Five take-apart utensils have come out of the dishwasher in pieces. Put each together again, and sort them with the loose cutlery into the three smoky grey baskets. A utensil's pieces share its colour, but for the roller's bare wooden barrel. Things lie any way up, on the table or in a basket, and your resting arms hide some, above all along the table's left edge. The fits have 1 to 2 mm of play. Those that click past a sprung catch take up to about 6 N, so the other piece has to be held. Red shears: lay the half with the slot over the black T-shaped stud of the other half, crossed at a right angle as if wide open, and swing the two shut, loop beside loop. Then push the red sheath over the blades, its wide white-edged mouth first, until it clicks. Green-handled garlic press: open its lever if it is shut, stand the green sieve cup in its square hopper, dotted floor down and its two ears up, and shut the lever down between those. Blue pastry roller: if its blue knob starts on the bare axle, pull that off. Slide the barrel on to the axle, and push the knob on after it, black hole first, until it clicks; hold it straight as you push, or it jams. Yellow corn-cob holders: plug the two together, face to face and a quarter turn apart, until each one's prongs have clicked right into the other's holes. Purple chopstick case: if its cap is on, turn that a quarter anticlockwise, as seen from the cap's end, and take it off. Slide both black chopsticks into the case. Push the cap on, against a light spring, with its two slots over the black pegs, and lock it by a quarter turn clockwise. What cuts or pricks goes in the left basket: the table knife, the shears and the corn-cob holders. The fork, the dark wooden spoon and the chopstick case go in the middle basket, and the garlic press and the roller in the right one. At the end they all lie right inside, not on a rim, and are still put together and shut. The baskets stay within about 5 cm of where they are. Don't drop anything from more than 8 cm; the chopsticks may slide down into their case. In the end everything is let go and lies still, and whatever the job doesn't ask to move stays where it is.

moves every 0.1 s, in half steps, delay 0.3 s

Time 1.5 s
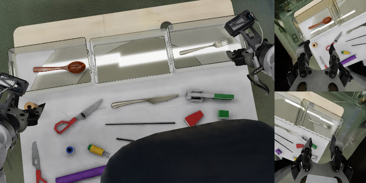C581 R570734311472586544583499556061e613692209 L423734273518582554594502466060e421687162

R531506457498494498500e546458465 L485506470492508503500
R531506459496492496500 L490504481494506503500
R529504457496492498500 L492504481494506501500
R529504459498492498500 L492504481494506501500
R522506464498494498500 L490504483494504501500e477480493
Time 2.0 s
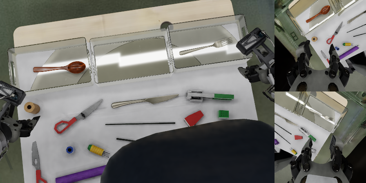C581 R577734300469587539578500562061e621686200 L420735266520586546591501458060e417684160

R517504474 L493504487e477480493
R512502479498496500500e514480483 L495504493
R510500483e515480488 L500504496
R512502485
R510502485500496498500
